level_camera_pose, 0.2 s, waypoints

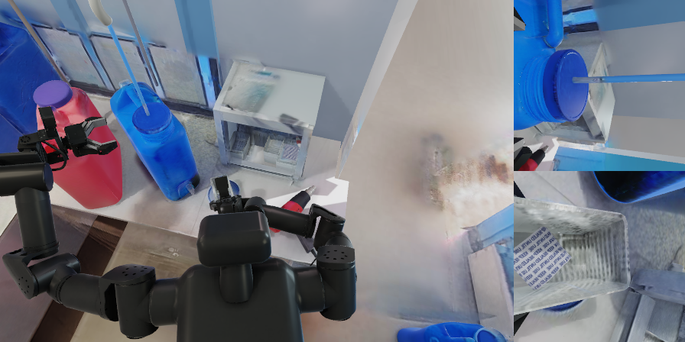R -136 1155 559, -16 76 62, 97 0 25, 87. L -445 740 592, 83 22 51, 52 1 -85, 95. Camera 1185, 0 85 52, 100 0 0
R466789390484576562597500525087 L389685398583522551552501415095

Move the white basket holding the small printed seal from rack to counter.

R466788388484577562597500526088
